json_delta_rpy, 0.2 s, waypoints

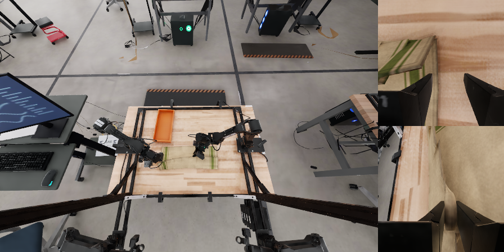R -90 -36 59, -47 62 -63, 79 -2 -61, 12. L -135 264 68, -23 -16 -96, -1 99 -16, 35. Camera -288 -9 1029, 42 1 -91, -1 -100 -2

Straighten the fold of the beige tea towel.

{"right": {"position": {"x": 1.1, "y": -0.1, "z": -1.7}, "rotation": {"roll": -0.2, "pitch": 0.1, "yaw": 0.1}, "grip": 0.06}, "left": {"rotation": {"roll": 0.1, "pitch": 0.0, "yaw": 0.1}, "grip": 0.45}}
